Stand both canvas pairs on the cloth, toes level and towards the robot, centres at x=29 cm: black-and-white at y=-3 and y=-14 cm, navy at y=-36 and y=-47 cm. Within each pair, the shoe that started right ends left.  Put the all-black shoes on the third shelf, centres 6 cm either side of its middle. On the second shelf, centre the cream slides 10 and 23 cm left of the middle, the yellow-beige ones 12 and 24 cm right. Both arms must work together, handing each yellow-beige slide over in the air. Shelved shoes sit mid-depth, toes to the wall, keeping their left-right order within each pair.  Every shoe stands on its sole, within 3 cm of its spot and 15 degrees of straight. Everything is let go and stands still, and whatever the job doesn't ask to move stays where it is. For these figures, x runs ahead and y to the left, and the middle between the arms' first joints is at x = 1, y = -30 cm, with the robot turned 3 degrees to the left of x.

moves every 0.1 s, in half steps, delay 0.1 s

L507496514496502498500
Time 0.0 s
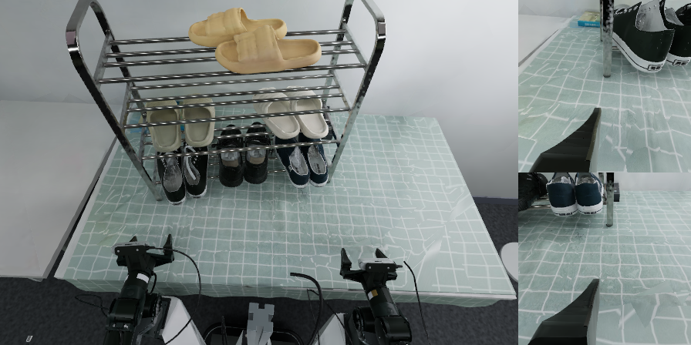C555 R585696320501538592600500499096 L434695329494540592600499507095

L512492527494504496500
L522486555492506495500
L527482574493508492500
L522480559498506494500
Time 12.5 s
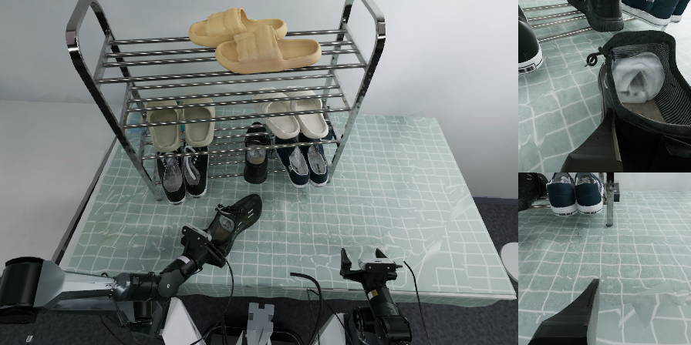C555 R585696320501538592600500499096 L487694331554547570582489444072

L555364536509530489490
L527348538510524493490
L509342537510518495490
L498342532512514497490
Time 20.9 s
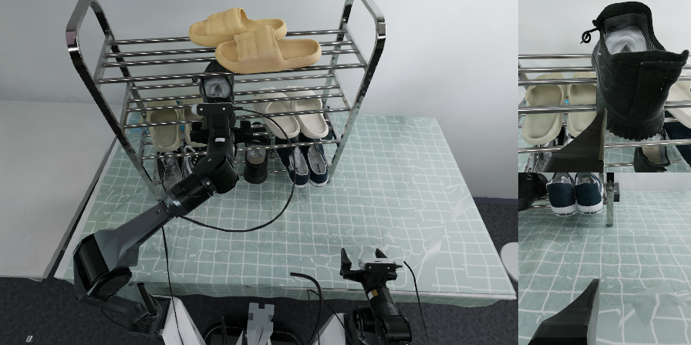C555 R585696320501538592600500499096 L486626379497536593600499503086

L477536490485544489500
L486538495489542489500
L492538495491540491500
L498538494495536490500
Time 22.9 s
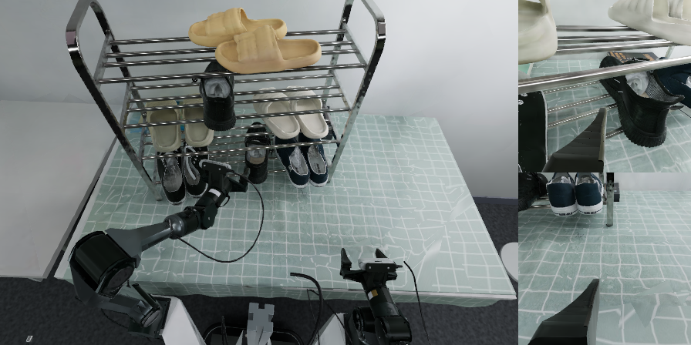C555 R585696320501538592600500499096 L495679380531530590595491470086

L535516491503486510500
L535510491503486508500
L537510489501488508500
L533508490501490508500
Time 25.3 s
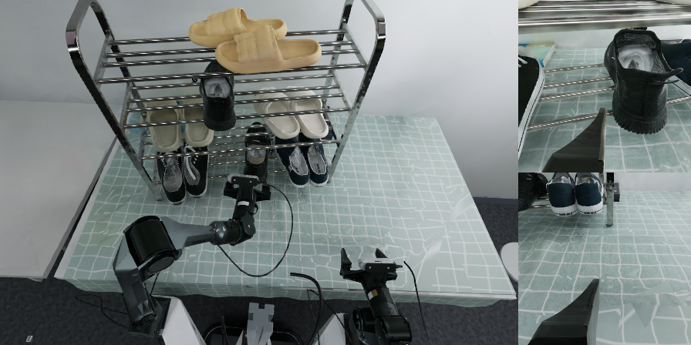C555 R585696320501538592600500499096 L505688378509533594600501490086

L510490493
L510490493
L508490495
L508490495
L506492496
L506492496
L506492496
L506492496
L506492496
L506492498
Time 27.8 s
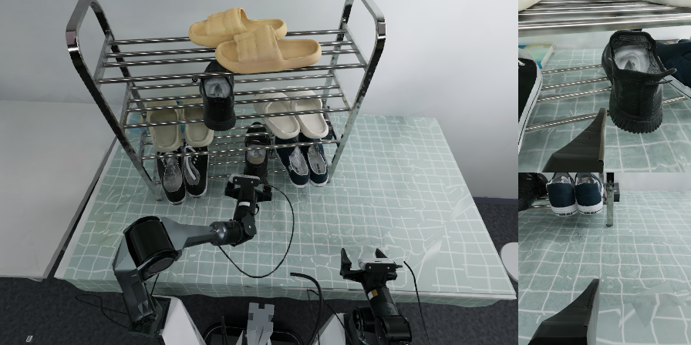C555 R585696320501538592600500499096 L506687378510532594599501489086

L510518555
L510530561
L512534561496504500500
L512534561
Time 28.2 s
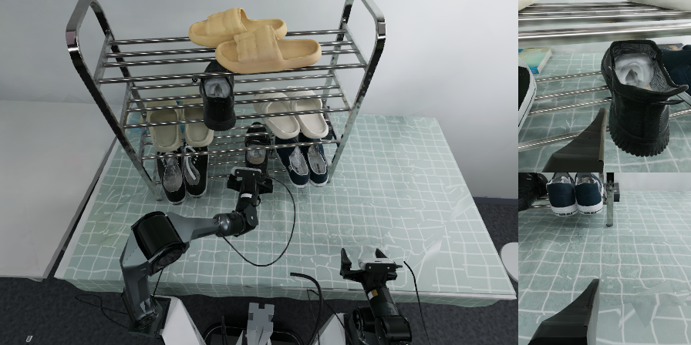C555 R585696320501538592600500499096 L507689388510531595599501489086

L512534559
L512532557
L509526537
L505520518
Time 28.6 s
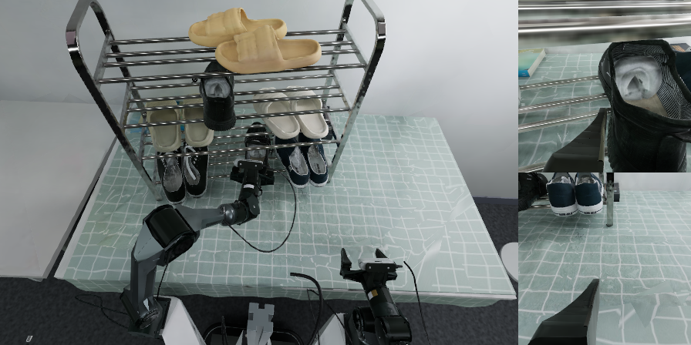C555 R585696320501538592600500499096 L509692397510532594599501489086

L502516506498502500460
L502516504498502500460
L500516504498502500460
L500516504496502500460
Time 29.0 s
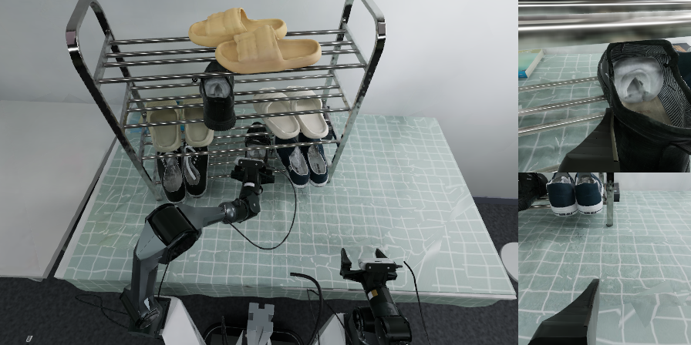C555 R585696320501538592600500499096 L509692397511531594599501488074

L500516502496502500460
L501514480
L501514458
L500514444
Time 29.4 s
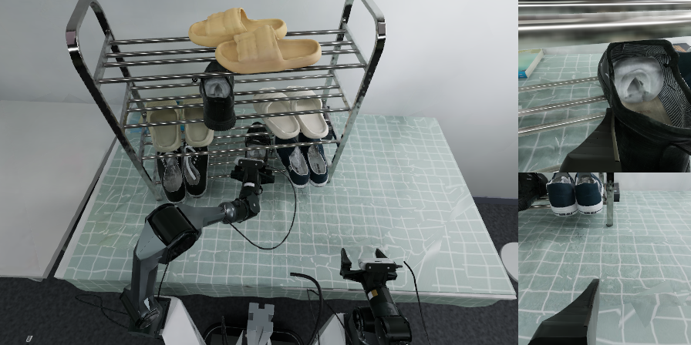C555 R585696320501538592600500499096 L509692396511531594599501488073

L502512438
L502512444
L503510454
L501510464
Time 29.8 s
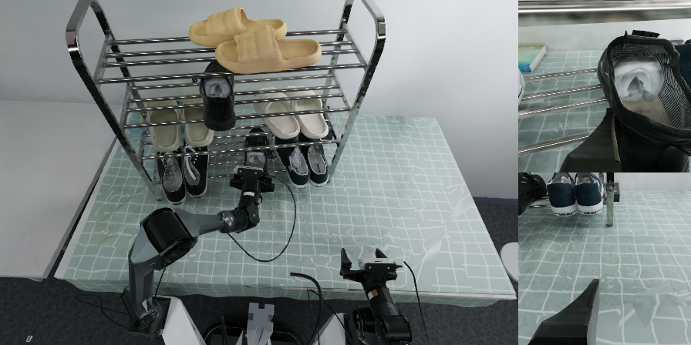C555 R585696320501538592600500499096 L509692387511532594599501488073

L502508470
L502508472
L502506474
L502506474
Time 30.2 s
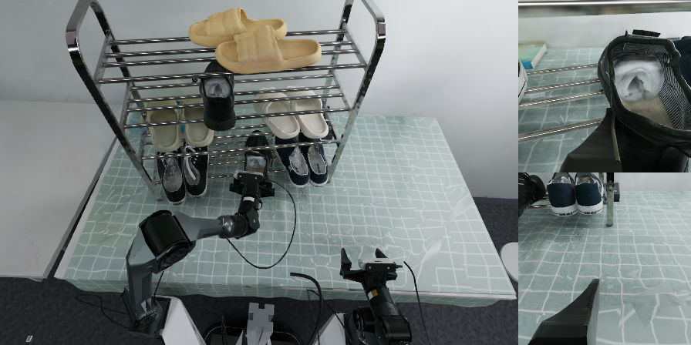C555 R585696320501538592600500499096 L509693384511532594599501488073

L502506474
L500504476
L501504482
L501504488
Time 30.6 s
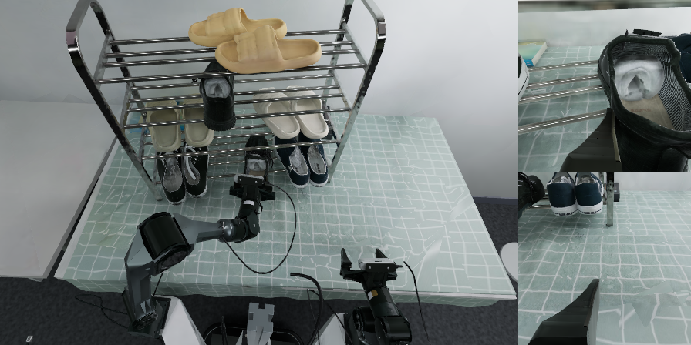C555 R585696320501538592600500499096 L509693381511533594599502488073

L499502492
L499502492
L500502494
L502502494
L500502494
L500502494
L500502494
L500502494
L502502494
L502502494
L500502496
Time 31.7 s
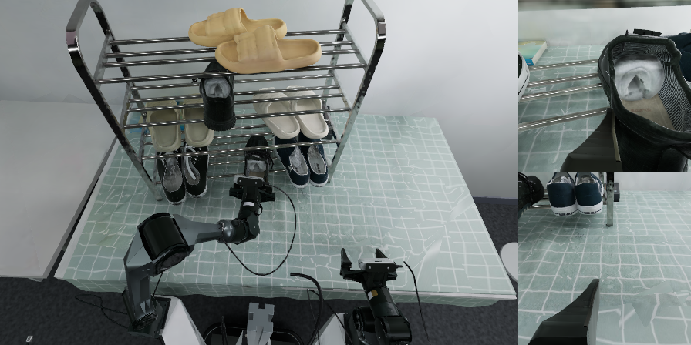C555 R585696320501538592600500499096 L509693380511533594599501488073

L500502496
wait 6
L486490479502510500490
L471478458506518500490
L462468443506528498490
L461458439506532496490
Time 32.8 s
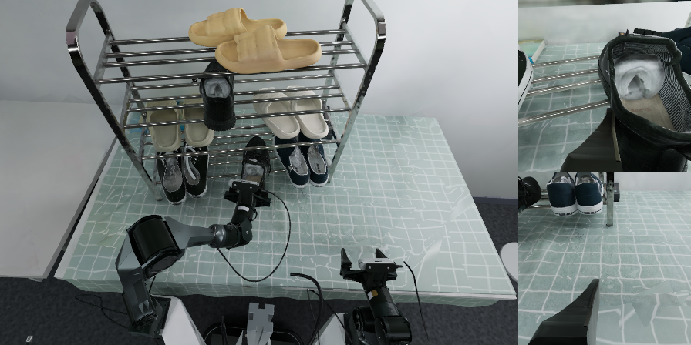C555 R585696320501538592600500499096 L504693373518534592598502480072

L468452446508532495490
L470446448506534494490
L470442446504538494490
L479452463504528494490
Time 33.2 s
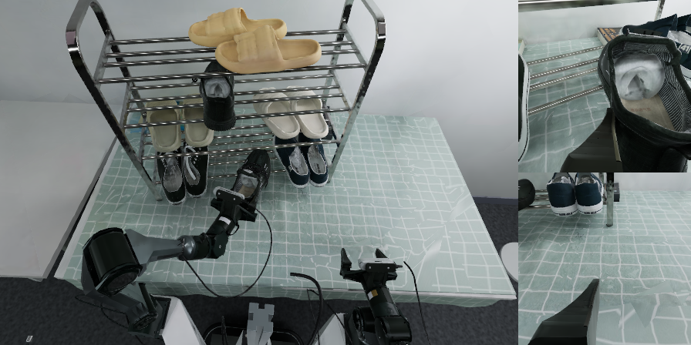C555 R585696320501538592600500499096 L498689361538536585591500459072

L489446459502530494490
L492434448500534496490
L494404440498536496490
L498382440498534498490
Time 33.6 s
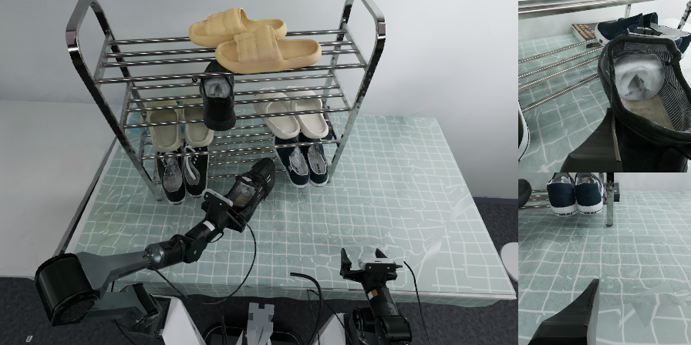C555 R585696320501538592600500499096 L496683350555540573581496441072

L497358458502524498490
L496338476506516498490
L493326490510508493490
L492322499513506491490
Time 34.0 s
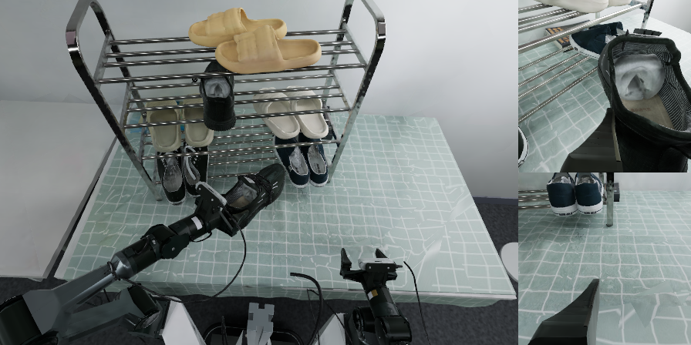C555 R585696320501538592600500499096 L497663342564544563572494431072

L494324502517500491490
L498326504519496489490
L503338510519488487490
L505350514521484486490
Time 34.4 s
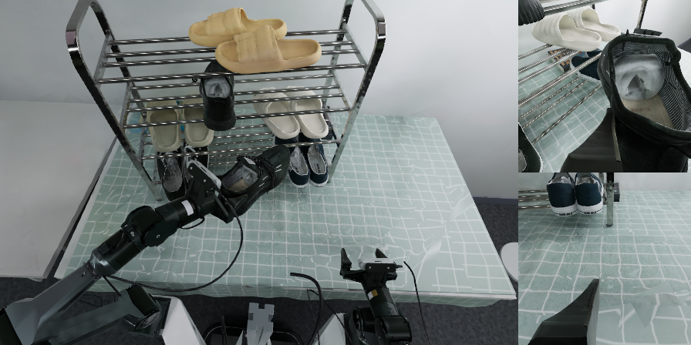C555 R585696320501538592600500499096 L497640341565539565572497430072

L510372525521478486490
L513388537519474489490
L516404553519466489490
L517412563519460491490
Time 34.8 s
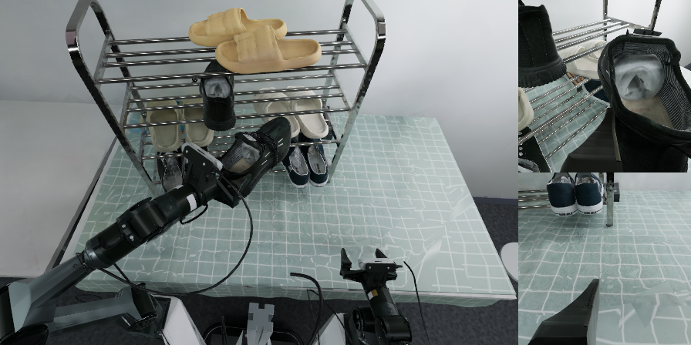C555 R585696320501538592600500499096 L499624346557532576580500440072

L523428573520456493490
L526442578518452493490
L532458582514454495490
L536468584510456495490
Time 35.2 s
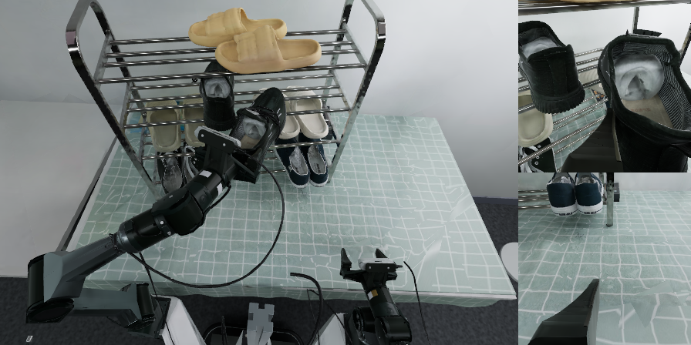C555 R585696320501538592600500499096 L504618357536526589593502462072

L534474582508460497490
L530478580504462498490
L520484581500466498490
L512490583498468498490
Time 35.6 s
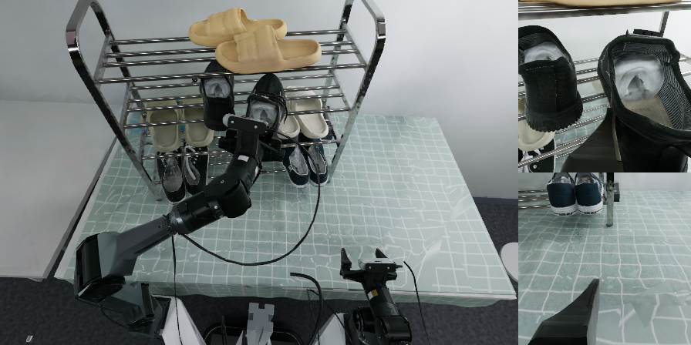C555 R585696320501538592600500499096 L512619370518528594598502481072

L502494584496474498490
L498496582496478500490
L492494581498486502490
L485490573502492502490
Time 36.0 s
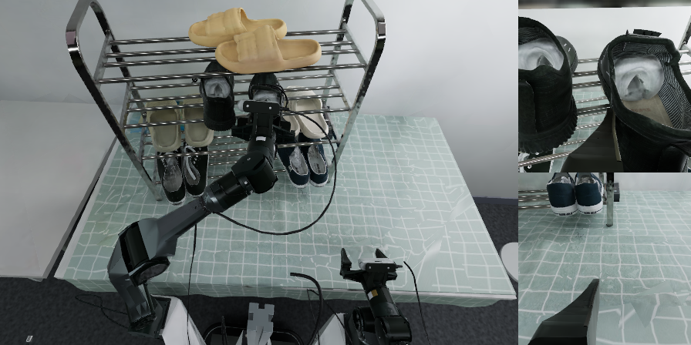C555 R585696320501538592600500499096 L515621382507532594600500492072

L482492555502494502490
L484494551
L486496551
L488498551
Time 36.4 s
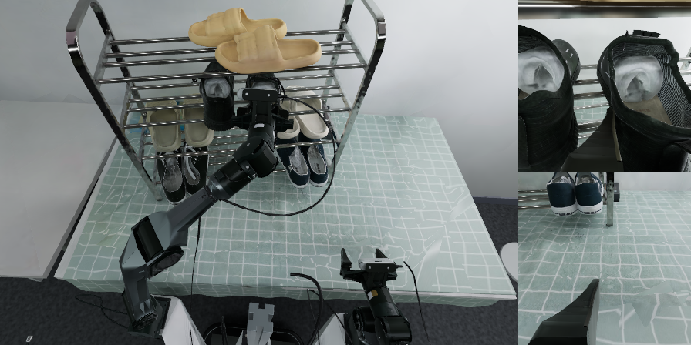C555 R585696320501538592600500499096 L513620389506533594600499494072

L487498545
L489500539
L490504533502498504490
L490510531
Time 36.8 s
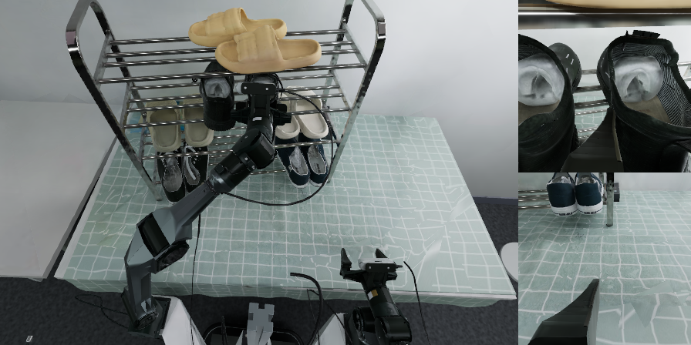C555 R585696320501538592600500499096 L512620393506532594600499494072

L490514531500498504490
L492518531
L492520529
L492518525
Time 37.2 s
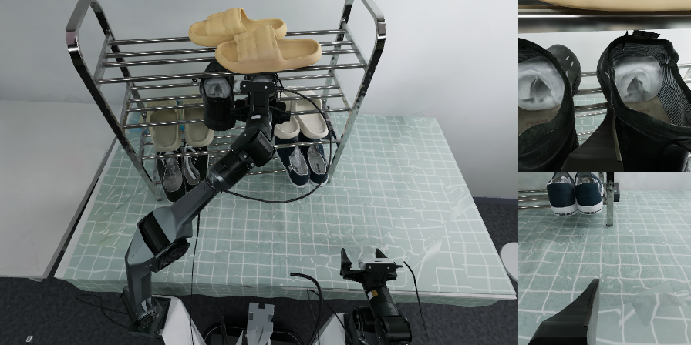C555 R585696320501538592600500499096 L512620394506532595600499493072

L494518523
L494518523
L492518523
L492518523
L492518523
L493518521
L491518521
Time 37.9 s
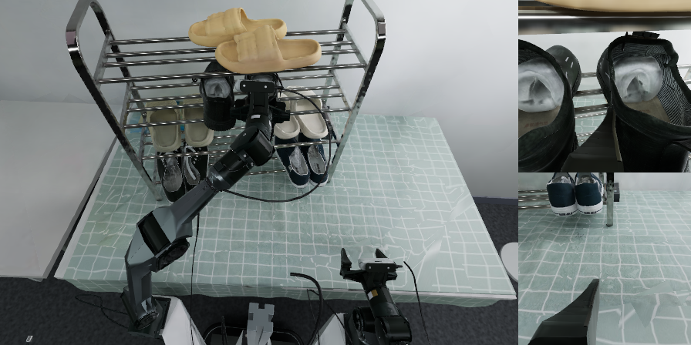C555 R585696320501538592600500499096 L512620395507531595600499493072

L493518519
L493518519
L493518517
L493518517
L493518517
L493518517
L493518517496496504490
L493518517496496504490
L493518515
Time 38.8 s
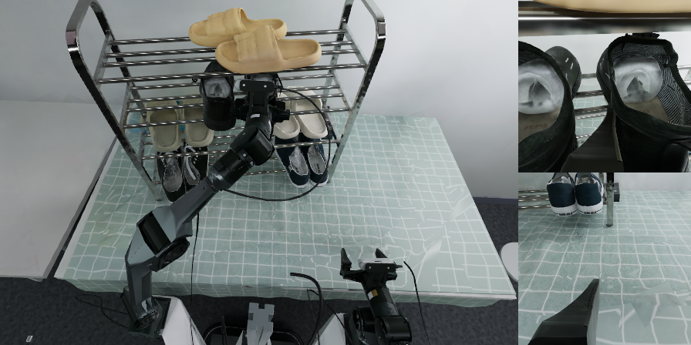C555 R585696320501538592600500499096 L512620395507531595600499493072

L493518515
L493518515
L493518515
L493518515498496504515
L493518515498496504515
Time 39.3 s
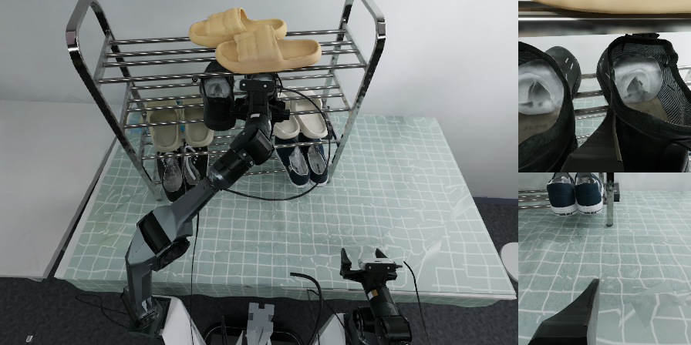C555 R585696320501538592600500499096 L512620395507531595600499493073

L495518512496496504512
L496512506
L496506504
L494500500
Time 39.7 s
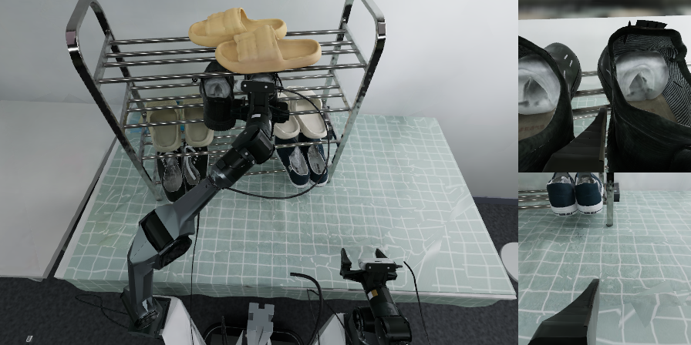C555 R585696320501538592600500499096 L512623397505532594600501494085

L494498500
R494492504496494494500 L496496470
R489486509493488486500 L496494440
R483476515491482481500 L492494416
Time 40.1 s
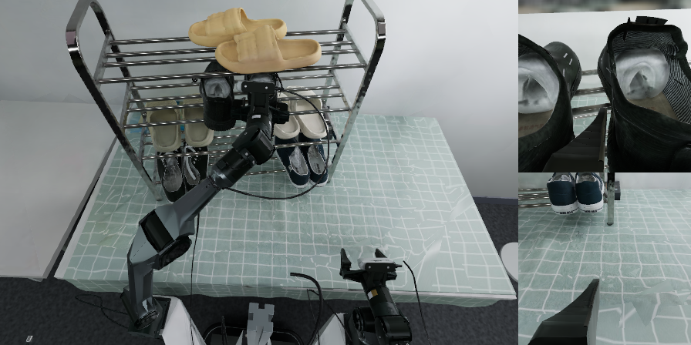C555 R585696320499541591600499501096 L512625395505534594600503494085

R479468520490480475500 L491486404502498494500
R481466521492480476500 L488480413503496492500
R480466528492478474500 L471502430497490482500
R476466532490474473500 L456526445490482473500
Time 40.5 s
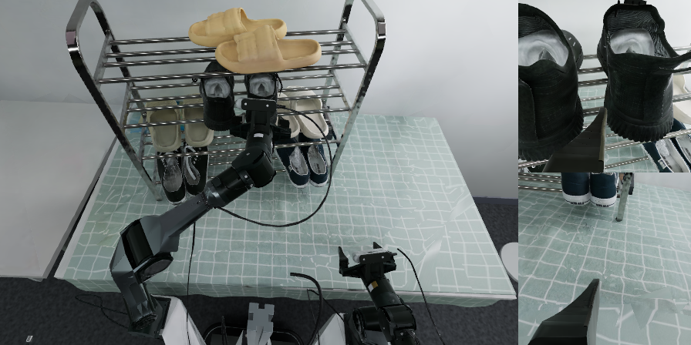C555 R582692323495548587598487513096 L511625381505535594600500495085

R480472528492480478500 L457528461490482475500
R480472533492476474500 L452534475486480471500
R481472541490472471500 L447540484484478467500
R478470552490466469495 L439548486481472461500
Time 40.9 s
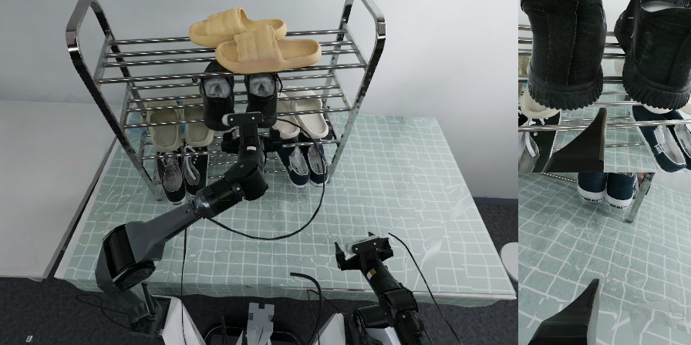C555 R579688328491555583593474527096 L505633376501542591599486505085

R474470556488464471495 L437552490479468461500
R472474558488462471490 L437554492477468462492
R470480558488462471492 L439552492477468464492
R470486558486462471489 L439552490477466464490
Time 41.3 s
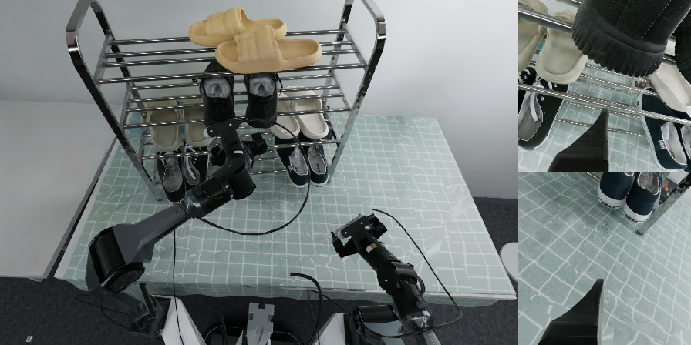C555 R574684337485563577579462547085 L495643376495554584592470525078

R468490558486462471492 L443550490477466464494
R466490559486462473489 L445548488477466466491
R464492557486462471492 L447548488478466468493
R464494559488462471489 L449546486478466468491
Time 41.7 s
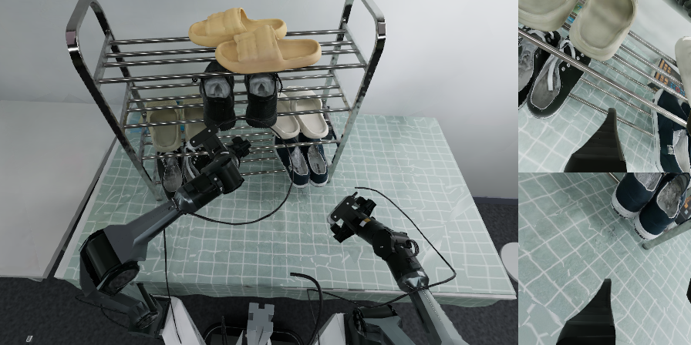C555 R569681348480571568562455564072 L486653376490566575578459546067

R464496559488460469492 L449546486478464468494
R466496557488460469488 L451544483478464468491
R466496557488460469491 L453544483476464470493
R466498557488460469489 L455544481476464470491
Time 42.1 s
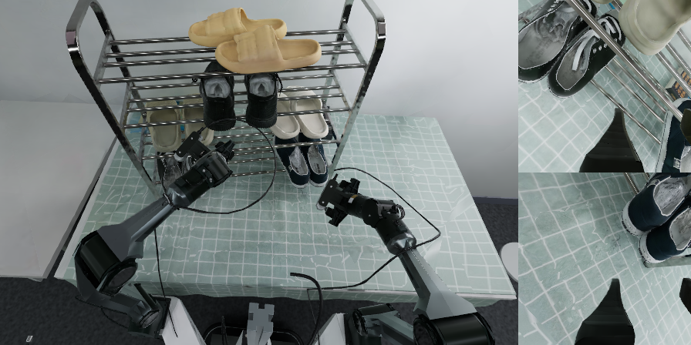C555 R564681359479578559539452578057 L477662375488577563559455567055

R468498556488460469493 L455544481476466470494
R468500556488460469495 L455546481476464470500
R468502554488460469500 L457544481478464470500
R468504552488460469500 L463542481478466472500
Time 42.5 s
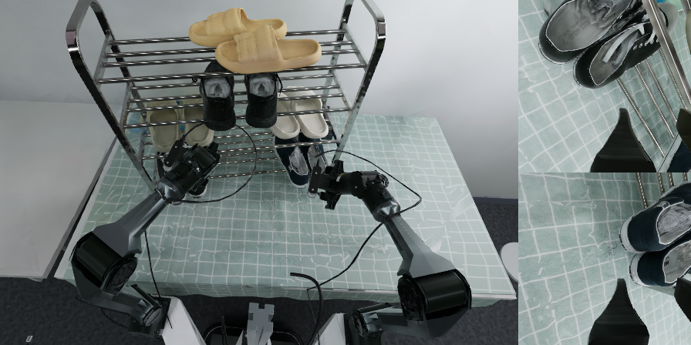C555 R558680369480585549513452587049 L469671373489587548537459583050

R471506546488464471500 L467538484480470473500
R478508532490472477500 L479526487486478479500
R484510523491478481500 L483522491489482483500
R485510519493480482500 L487518493491484485500
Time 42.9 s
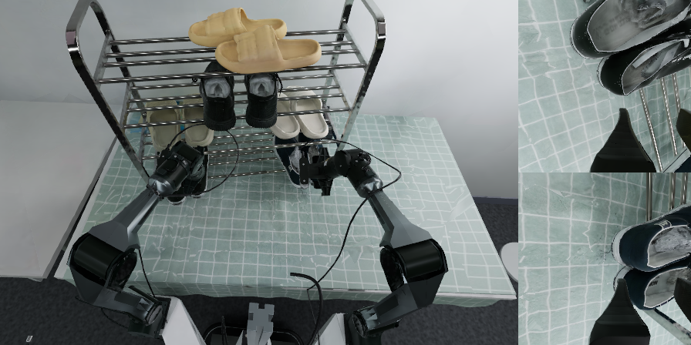C555 R554681377483589542492456590049 L463677370493592537519464591050

R487508517493482484500 L487516493491484485500
R489508515493484486500 L490516495493486486500
R491506511495488488500 L492514495493490490500
R493508509495488488500 L494512496495492492500
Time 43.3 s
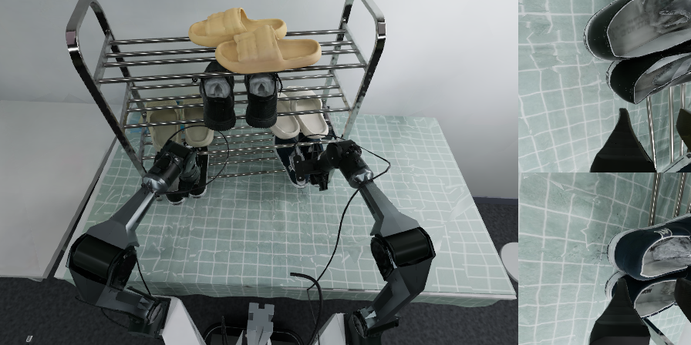C555 R551682380485591539482459590049 L460680370497594533509468594050

R493508509495488488500 L496512496493492492500
R493510509495488490500 L494514496493492490500
R492510507495490490500 L496514496493492492500
R496506502495492492500 L498512496496494494500
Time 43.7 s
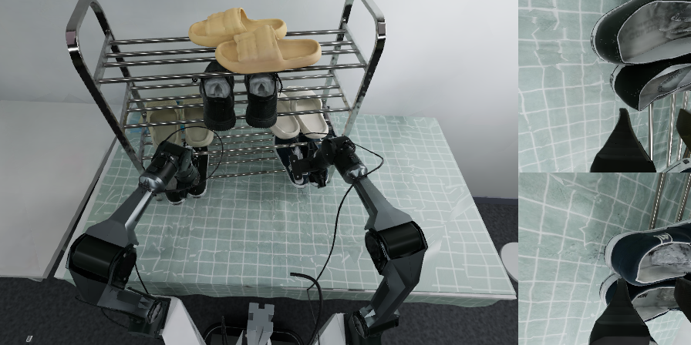C555 R550683382487592537476461589049 L459681369499595530502470595050

R498504498496496494500 L502506498
L504504500
L504502500
L504502500
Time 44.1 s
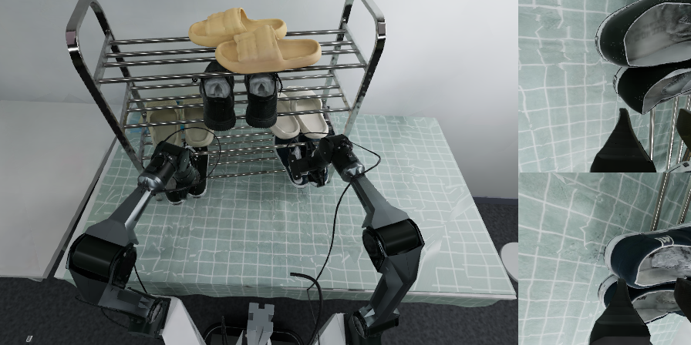C555 R550683382488593536474462589049 L458682369499596529501471596050

L504502500
L504502500
L504502500
hold
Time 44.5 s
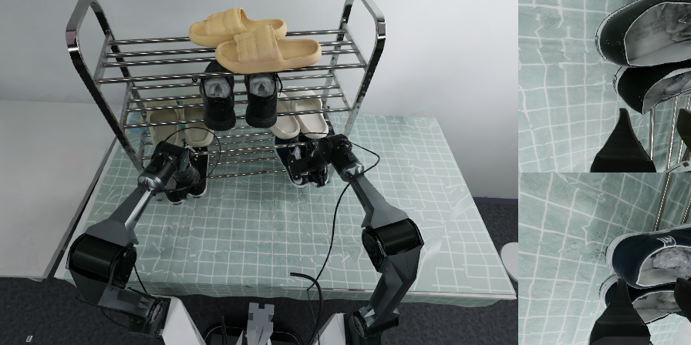C555 R550684382489593535473464589049 L458682369500596529501471596050

hold
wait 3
R500518500494500498500 L500518502494502500500
R500536498488500497500 L500536506490502501500
R500550496482500495500 L500546504486500501500
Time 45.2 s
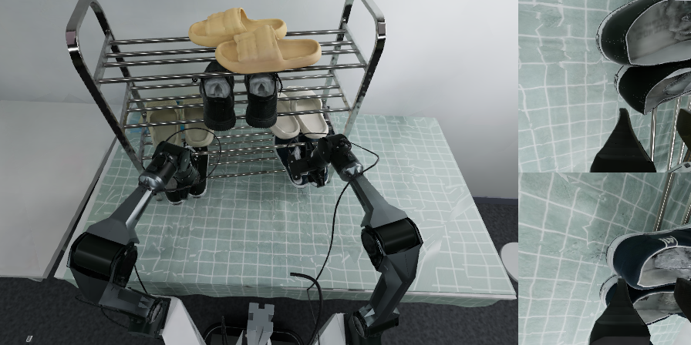C555 R550686382490594532473466590049 L459685369500596527501473596050

R498550494482500495500 L498544502484498499500
R498534494486500497500 L496528500488498501500
R498528496490500497500 L496522498490498501500
R498524496490500499500 L496518498490498501500
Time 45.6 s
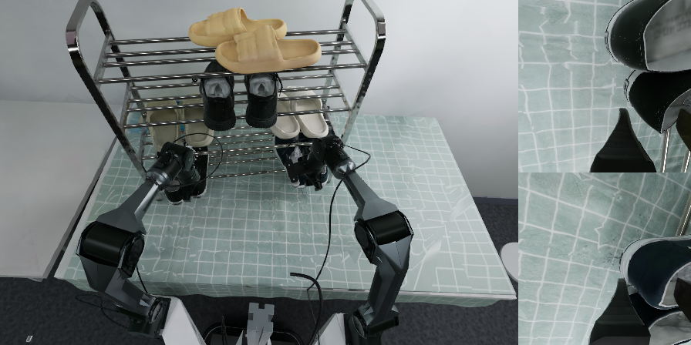C555 R549693382492597524472475593049 L459691370500598519499481598050

R498524496490502499500 L496518498488496501500
R498520496492502499500 L496514498490496501500
R500512498 L496510498492498501500
R500504498 L496510496492498501500
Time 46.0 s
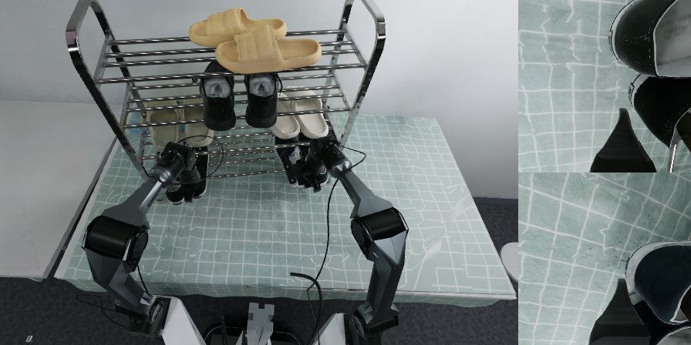C555 R549696381494598520471479594049 L459695370499599515498485599050

L496512496490498501500
L498514496490496501500
L498510494490498501500
L500506494492498501500
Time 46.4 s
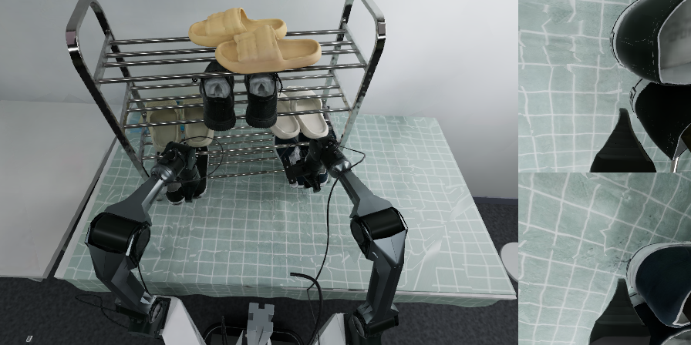C555 R549696381494598520471479594049 L459697370499599513497487599050

L499504492494500500500
R500500500500500500460 L499502492496500500460
R500500500500500500460 L499502492496500500460
R500500500500500500467 L501502492494500500466
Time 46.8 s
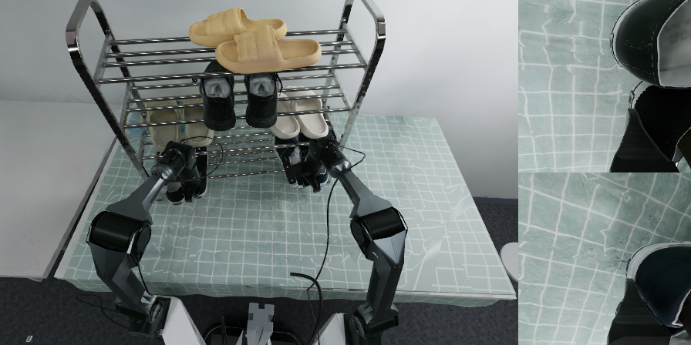C555 R549697381494598519471480594023 L458697370499599512496488599024

R498498500500500500478 L501500492496500500477
R496492506504500502480 L500496496498500500479
R497490508506500502482 L500492498500500500480
R497488508506500504482 L500492498500500500481
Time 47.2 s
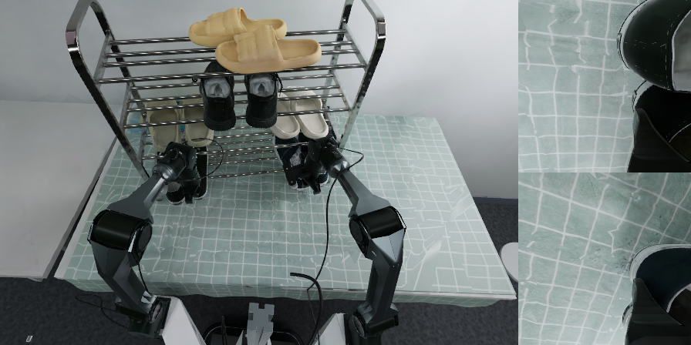C555 R550698379495599515471484594018 L458699369499600509496491600019

R497486510508500503483 L500490500502500500481
R497486510508500503490 L500490500
R497486510508500501490 L500490500
R497484510508500503490 L500488500
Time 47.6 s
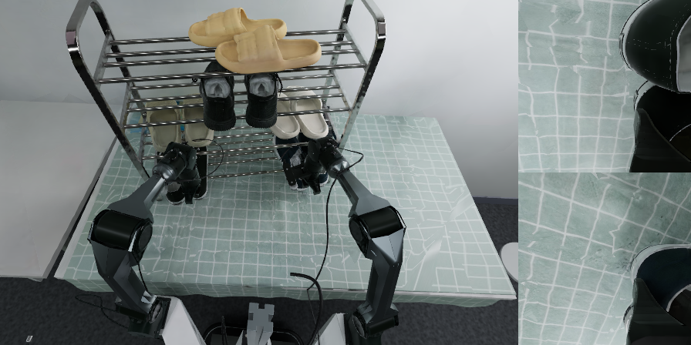C555 R550699379495599515471484594017 L458699369499600508496492600018

R497484510508500503490 L500488500
R497484510508500503490 L500488500
R497484510508500503490 L500488502
R497484510508500503490 L500488502
R497484510508500501490 L500488502
R495484510508500503490 L500488502
R497484510508500503490 L500486502
R497484512508500503490 L500488502
R497484512508500503490 L500488502
R495484510508498503490 L500488502
R495476486506500502490 L500488502
R495470462506502504490 L502488502
R476474448500510504490 L502488502
R452478447500516506490 L500488502
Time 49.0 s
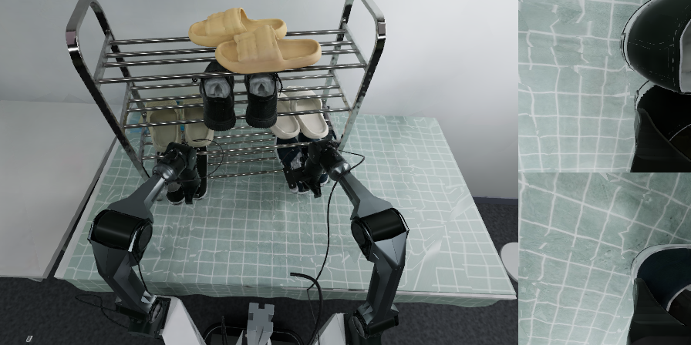C555 R550698373496599512473488596017 L458699369499600508496492600018

R434482451498520506490 L500488502
R450482468500514506490 L500488502
R453480465502518506490 L500488502
R451478457503522508490 L500490502
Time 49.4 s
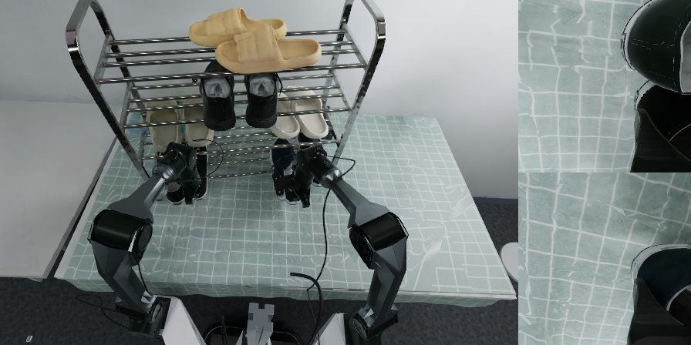C555 R541699365496600507482492598017 L458699369499600508496492600018

R444478448501528508490 L500490502
R455478463503520508490 L500490502
R455476461503522508490 L500490502
R451476455503526510490 L500490502
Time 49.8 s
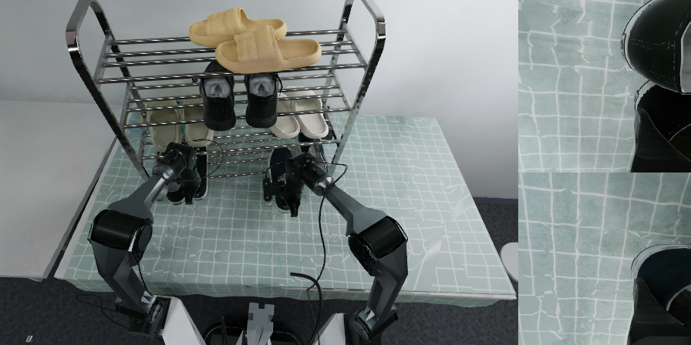C555 R533698356496600505495495600017 L458699369499600508496492600018

R448476452503532510490 L500490502
R440478444501534510490 L500492504
R438480444501536510490 L500494504
R447480454503532510490 L500496504
